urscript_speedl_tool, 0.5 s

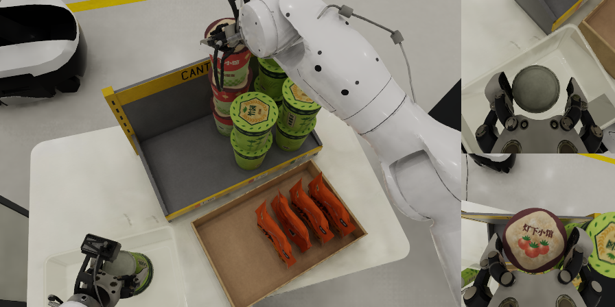R -5 496 531, -34 70 62, 88 1 47, 114. L -244 789 119, 19 71 68, 96 0 -27, 103. Camera 897, 0 89 46, 100 0 0

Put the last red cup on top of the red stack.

speedl(in_tool([-0.001, 0.000, 0.001, -0.02, 0.00, 0.00]), a=5) # right
rq_move(0) # right
speedl(in_tool([0.000, 0.000, 0.000, 0.00, 0.00, 0.00]), a=5) # left
rq_move(130) # left
